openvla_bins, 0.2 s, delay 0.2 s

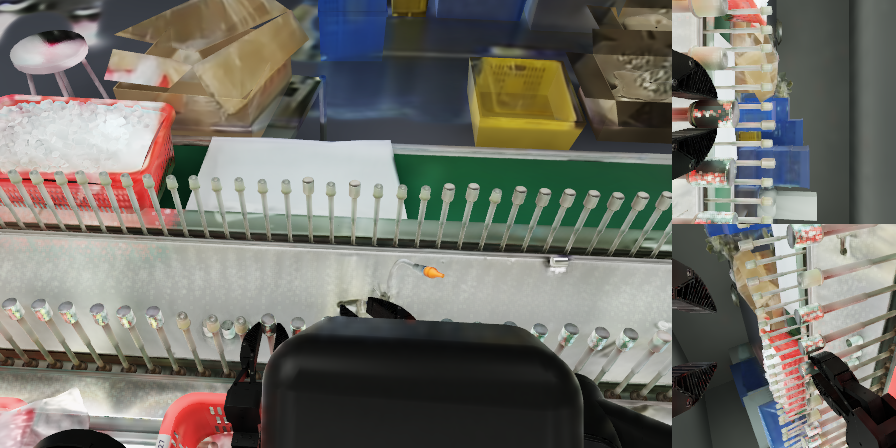R 34 128 788, -56 -32 76, -83 13 -55, 44. L -117 188 938, 6 -74 67, 100 5 -4, 25. Camera 1063, 0 -67 -75

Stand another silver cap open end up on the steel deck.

128 128 128 128 128 128 107 129 113 111 129 128 128 40
